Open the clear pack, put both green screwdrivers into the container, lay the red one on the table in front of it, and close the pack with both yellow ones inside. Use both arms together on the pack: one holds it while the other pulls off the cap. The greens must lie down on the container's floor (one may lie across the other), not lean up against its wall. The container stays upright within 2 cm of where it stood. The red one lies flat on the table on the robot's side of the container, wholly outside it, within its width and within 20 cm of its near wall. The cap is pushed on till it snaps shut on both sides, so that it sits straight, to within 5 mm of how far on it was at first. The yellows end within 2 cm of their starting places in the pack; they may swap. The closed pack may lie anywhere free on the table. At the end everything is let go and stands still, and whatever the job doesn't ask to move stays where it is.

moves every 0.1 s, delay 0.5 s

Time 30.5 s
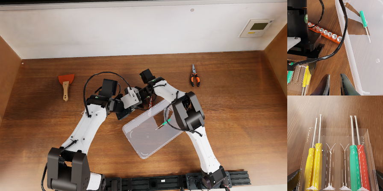C564 R479731350426564479475502597075 L487697330555581522539499408013

R501500502 L486574509497505498500
R501501502 L494559505499503498500
R500500502 L498546499498502498500
R501500502 L500531496498501498500
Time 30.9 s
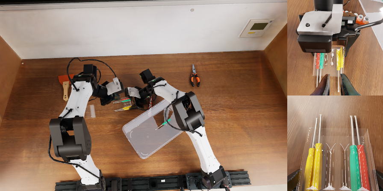C564 R479731350426564479475502597075 L469703346558580515527498404013

L502522494497501498500
R500500502 L504520491495501498500
R501501502 L504519491495501498500
R500500502 L504519491495500498500
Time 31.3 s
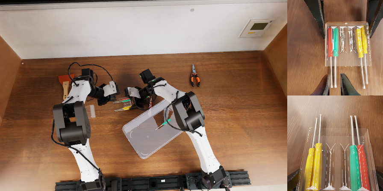C564 R479731350426564479475502597075 L463721352559580514523500403013

L504518491495500498500
L504518491495500498500
R501501502 L504518490495500497500
R501501502 L503516491495500498500
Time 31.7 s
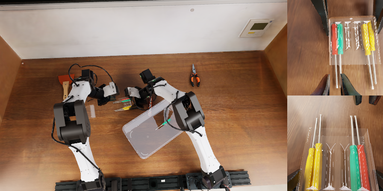C564 R479731350426564479475502597075 L462723353558580515522502403013

L503510494497500498500
L501503498
hold
hold
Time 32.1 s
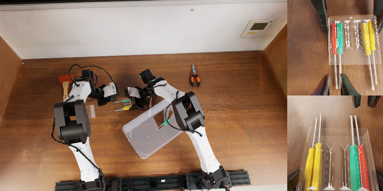C564 R479731350426564479475502597075 L462724353559580515522502402013

hold
hold
L498494500
L497487499500498500500
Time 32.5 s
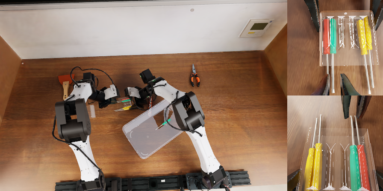C564 R479731350426564479475502597075 L463727351560579512522498402013

L497494501
L497501502
L499500501
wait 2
L499498501
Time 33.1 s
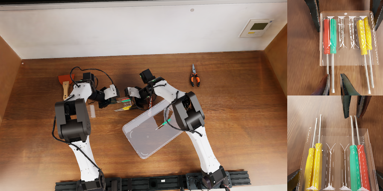C564 R479731350426564479475502597075 L463727351560579512522498403013

L499498501
R501501502 L499498501
hold
hold
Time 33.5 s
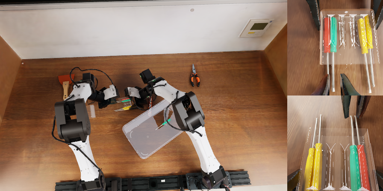C564 R479731350426564479475502597075 L462728351560579512523498403013

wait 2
R501500502
hold
R500500502
R500500502 L500504501
R500500502 L500509501
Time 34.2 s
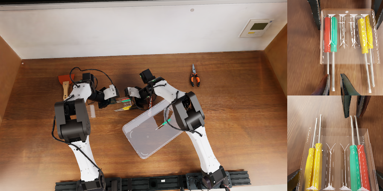C564 R479731350426564479475502597075 L462728351560579513523498403013

L500512500
R501501502 L500515496
R500500502 L501517495497500500500
L501518495497500500500
R501500502 L501515495497500500500
R501500502 L501512495497500500500
R501500502 L501510496497501500486
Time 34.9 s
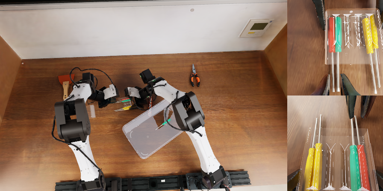C564 R479731350426564479475502597075 L462728352560579515524500403013

R500500502 L501510496497501500486
R500500502 L501510496
R501500502 L500508497
L500506498
